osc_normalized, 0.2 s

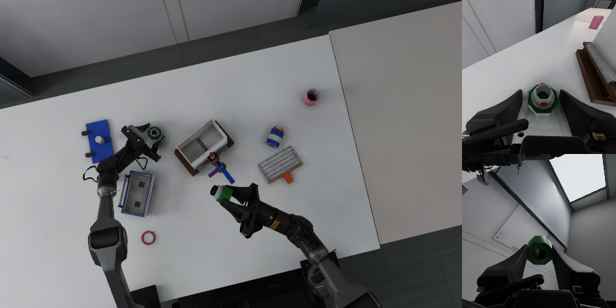R 295 -63 360, 59 76 28, -70 30 65, 45. L 586 135 19, 52 -70 -50, -81 -59 -1, 69. Camera 237 -64 1499, 15 -3 -99, -22 -98 0

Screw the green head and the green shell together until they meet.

[0.000, 0.000, 0.000, 0.000, 0.000, 0.000, 1.00, 0.000, 0.000, 0.000, 0.000, 0.000, 0.000, -0.39]
